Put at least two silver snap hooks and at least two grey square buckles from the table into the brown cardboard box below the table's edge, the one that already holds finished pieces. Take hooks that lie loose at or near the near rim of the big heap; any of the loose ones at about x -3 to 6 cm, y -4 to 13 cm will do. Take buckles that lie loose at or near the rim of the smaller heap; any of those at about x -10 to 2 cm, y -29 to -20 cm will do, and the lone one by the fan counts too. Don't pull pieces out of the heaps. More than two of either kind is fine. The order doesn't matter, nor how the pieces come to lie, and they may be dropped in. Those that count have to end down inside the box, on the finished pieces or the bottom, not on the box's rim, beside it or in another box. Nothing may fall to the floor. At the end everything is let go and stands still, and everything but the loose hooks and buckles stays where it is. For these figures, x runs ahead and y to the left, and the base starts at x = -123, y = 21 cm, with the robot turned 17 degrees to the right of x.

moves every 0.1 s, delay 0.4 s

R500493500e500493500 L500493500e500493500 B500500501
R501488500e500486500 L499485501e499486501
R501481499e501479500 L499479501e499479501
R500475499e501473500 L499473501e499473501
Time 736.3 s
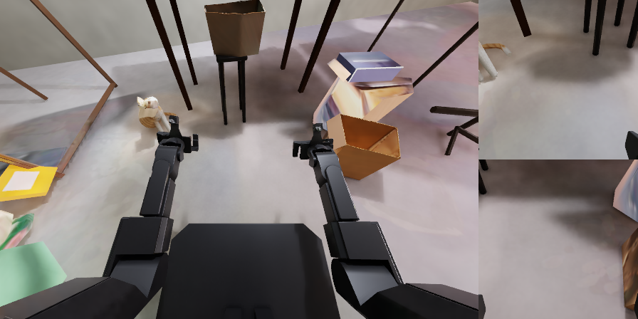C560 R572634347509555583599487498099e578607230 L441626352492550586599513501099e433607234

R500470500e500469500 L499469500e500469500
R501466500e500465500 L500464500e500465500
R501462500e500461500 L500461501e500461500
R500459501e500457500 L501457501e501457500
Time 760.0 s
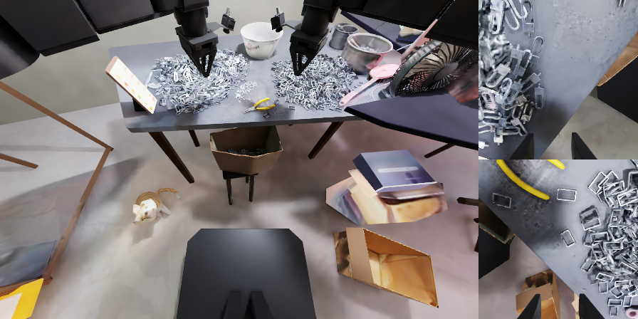C560 R543565357500600501558499582025e599507301 L475566358500600500557500418025e417507305

hold
hold
hold
R502509497500494501510 L494512496500501500500
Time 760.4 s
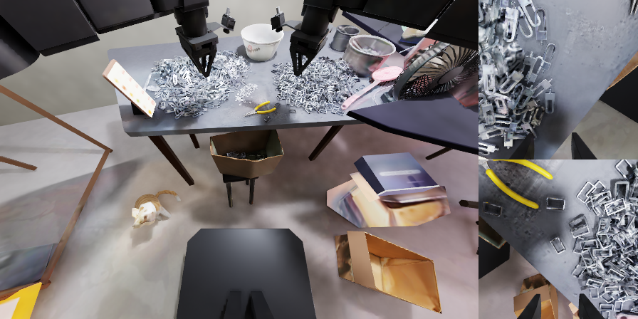C560 R543565357500600501558499582025e599507301 L475566358500600500557500418025e417507305

R504519495500487501510 L488525492501502500500
R507520496499492499506e499496500 L486525491
R511522496498493499500e498492500 L485527488498502502500e494495496
R513519497500488498500 L488526490500504501500e496490497
R511511501501493498500 L486516492500503503500
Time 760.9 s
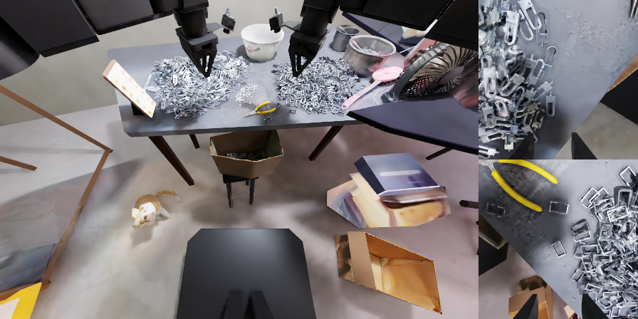C560 R541567356498600502548499588034e598507302 L474569358501600502556501417025e416508304

R512515500500494499500 L486513494
R511520498499491500500e497495501 L487518494502502500500
R513522497498493499500e495493502 L488519491e495496497
R514517499500493496500 L491523492e502497501
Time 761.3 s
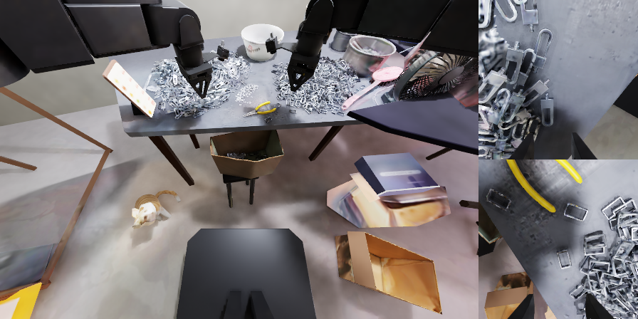C560 R542575354499600501535499594034e598507302 L468581353500600498554499416025e413510303

R507509502502492499500 L496517496499501503500
R505511500500493500500 L502508502
R506511500500495499500 L503507502
R505513500 L502506501
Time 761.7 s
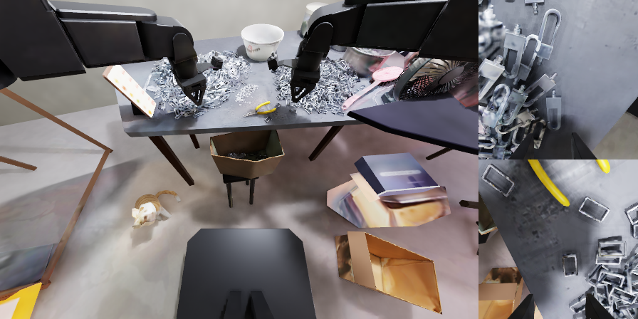C560 R545583352499600500521500598034e597507303 L464590350500600499553499415025e410510302

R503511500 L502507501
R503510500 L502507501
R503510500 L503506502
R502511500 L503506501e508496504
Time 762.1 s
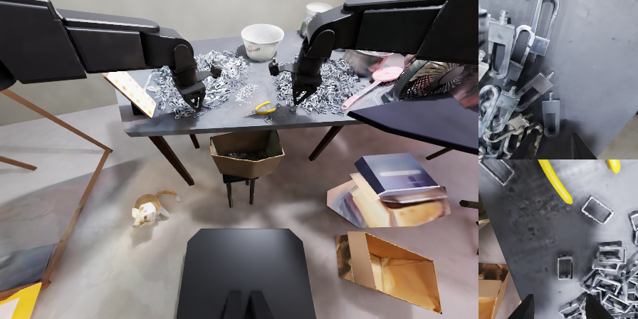C560 R546586352498600501513499599034e597508303 L464592351500600500553500415025e411511302

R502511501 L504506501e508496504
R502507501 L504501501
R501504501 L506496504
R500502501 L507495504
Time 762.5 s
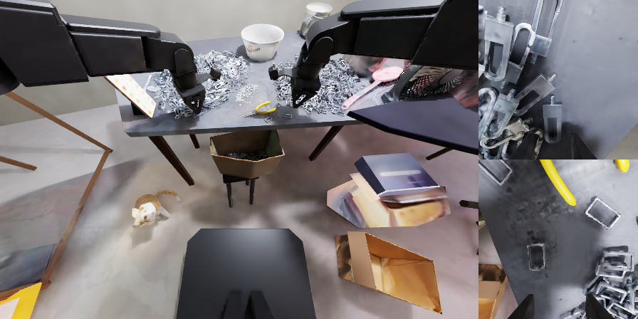C560 R547589352498600501513500599034e597510303 L463596350500600500553500415025e411512303

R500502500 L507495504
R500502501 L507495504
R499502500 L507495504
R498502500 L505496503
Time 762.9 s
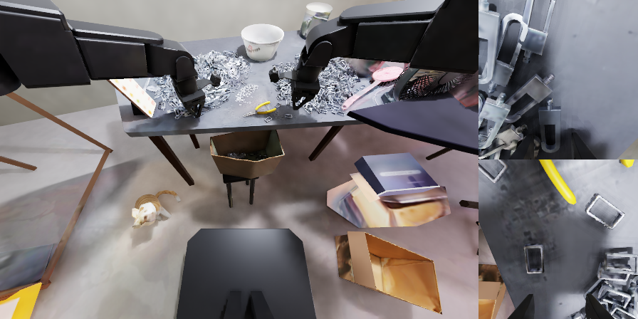C560 R547590352499600500513500599034e597511303 L462597350499600499553500415025e412512303

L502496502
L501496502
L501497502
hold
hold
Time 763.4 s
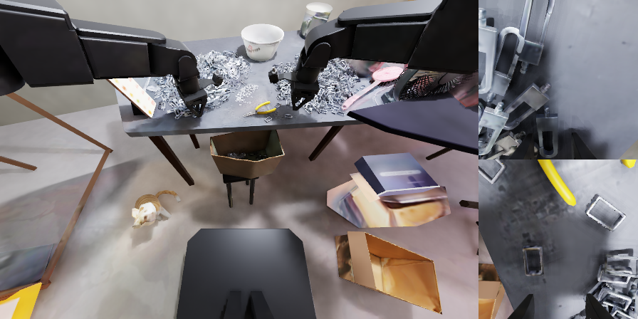C560 R547591352499600500513500599034e596511303 L464596350499600499552500415025e413512304

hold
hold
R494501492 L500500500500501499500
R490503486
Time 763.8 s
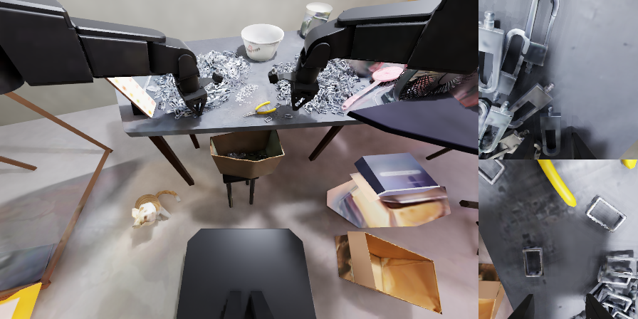C560 R547591352499600500513500599034e596511304 L464596351499600500552501415025e413511304

R487504480499499500500 L499501500
R492503484
R497506490 L499502499500501500500
R501508496 L499502499
R503509496 L499503499499502500500
R502505497 L499503499
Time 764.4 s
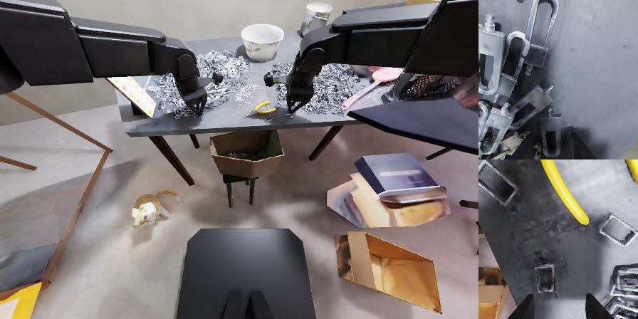C560 R543593349500600501515499599034e596512304 L464596351499600500552500414025e413511304

R501504498 L499506499
R501505499 L500509498
R501507498 L499510498
R501506499 L499512498
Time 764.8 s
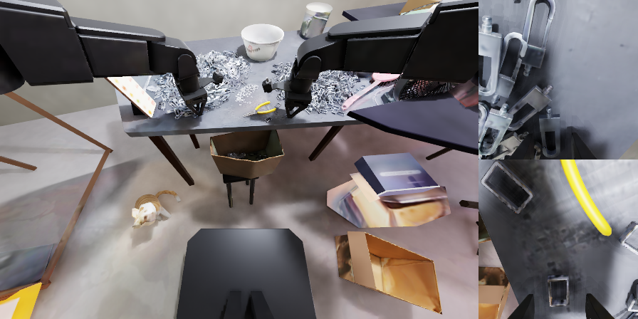C560 R543596347500600500514500599034e596514304 L464596351500600500551500414025e413511304

R500503500 L499511496
L499509496
L499507496
L498507496
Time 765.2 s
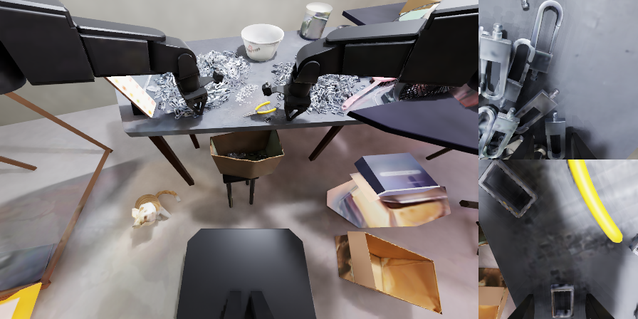C560 R543598347500600500514500599034e596515304 L464596352500600501551501414025e414512304

L498507496
L499507496
L499505497
L499502498
L499501499
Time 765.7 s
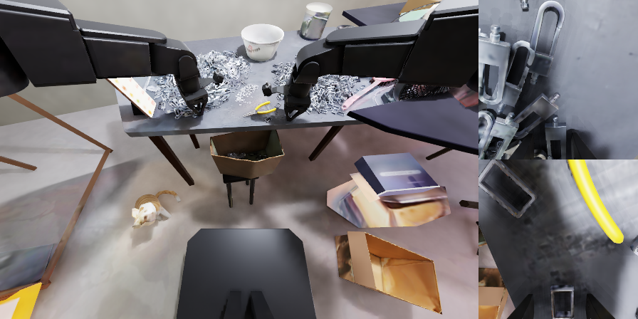C560 R543598347499600500514500599034e596515304 L464598352500600501551501414025e414512304

L499501499
hold
hold
hold
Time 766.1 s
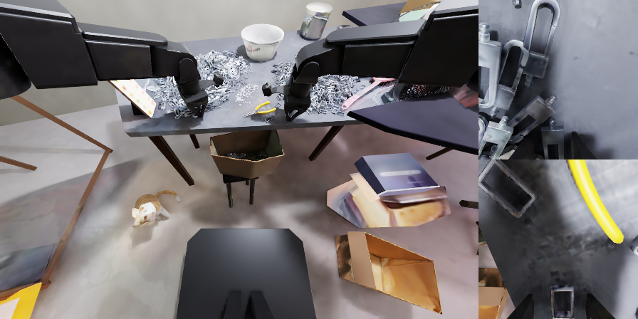C560 R543598347500600500514500599035e596515304 L464598351500600500550500414025e414513304

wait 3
R500501500500500500473 L499501499500500500483
R500501500500500500473 L499501499500500500483
R501500500500501500485 L500501497499500500492
R502499498 L500501497
R502499498 L500501498
R501499498
R502493499500500500504 L501495497500500500504
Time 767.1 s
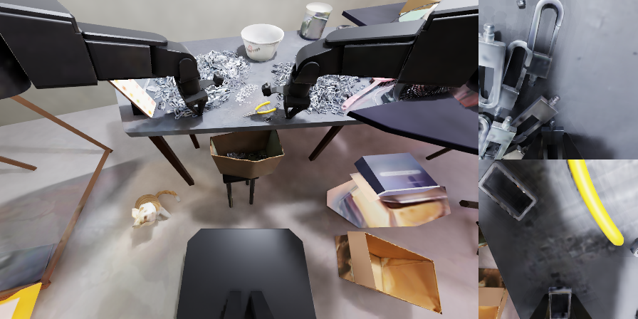C560 R543598347499600500514500599013e596515304 L464598352500600501550501414012e414513304

R502488499 L502490495
R501477499 L503479494
R501468500 L504468494
R489472499501500507500 L517471496501497493500
R481483495500500512500 L528473499503492487500
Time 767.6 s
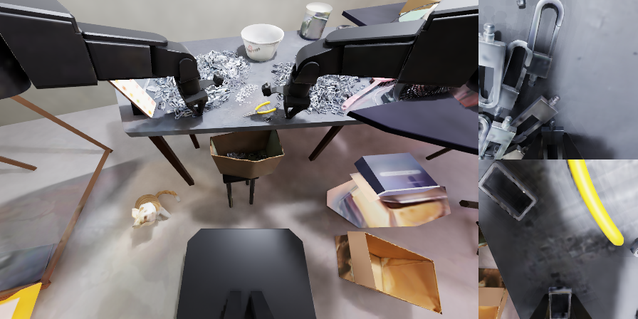C560 R543598347500600500514500599013e596514304 L464598351499600501551501414012e414512304

R485491492500500510500 L525481499502494489500
R486494490499501510500 L527483495501495489500
R483494489499501512500 L532487494501492487500
R487493491499500510500 L528487492501495489500
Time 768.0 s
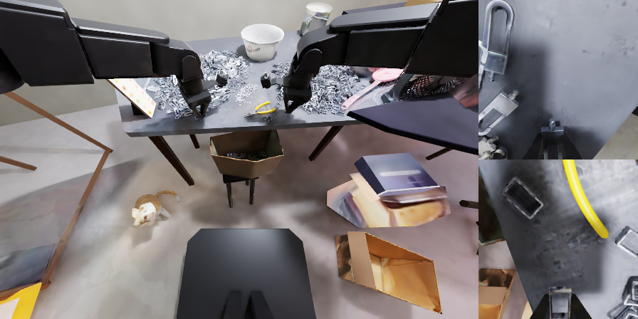C560 R538591347494600500513501599013e596512303 L471594347505600498554495416012e413512304

R489494488499500510500 L529487491500496489500
R488496485499501513500 L535486491500493487500
R493497485499500510500 L528487493501495490500
R498499482499500509500 L527490486501497489500e495513497
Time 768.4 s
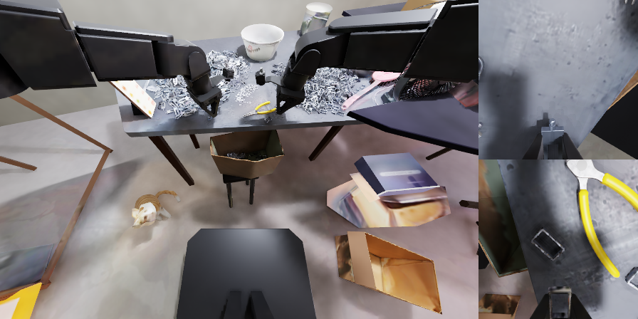C560 R531591344481598500513503599013e598514303 L481593343518598498560487421012e413514304

R497497482500500511500 L529491485501495488500e494516497
R500499480499500510500e523514486 L527493481499496488500
R502500483499500508500e520513487 L521492485500497491500
R501498486500500507500 L516489491502497492500
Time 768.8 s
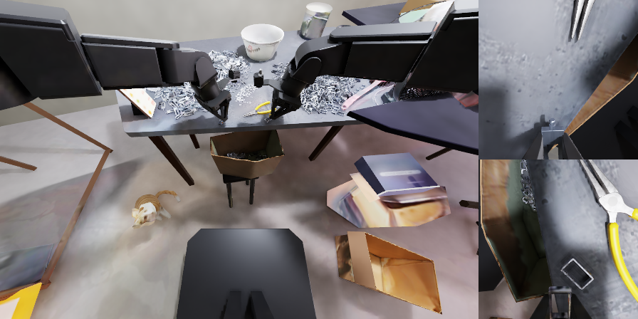C560 R526591339467594499513506599013e601518301 L490593340531595500566479428012e412518303

R503495489500501505500 L513489493501498493500
R503494491500501505500 L509490494501498495500
R503495492500500504500 L507489498502498495500
R504496493500500503500 L507488499502498495500
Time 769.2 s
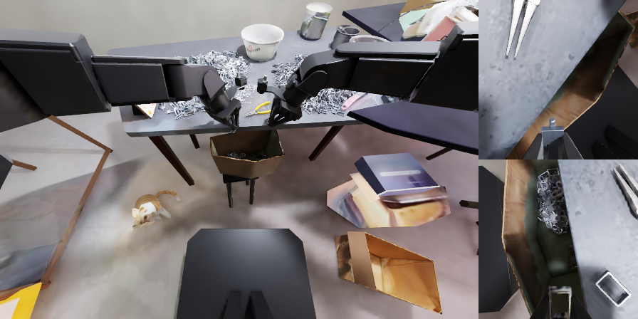C560 R524594333457590497512509599013e606523298 L500595331543590500566469432012e412525303

R503495494501500503500 L505489500501498496500
R504495494501501503500 L505489499501498496500
R504495494500501504500 L505488500502497496500
R504495495 L504488501501498496500
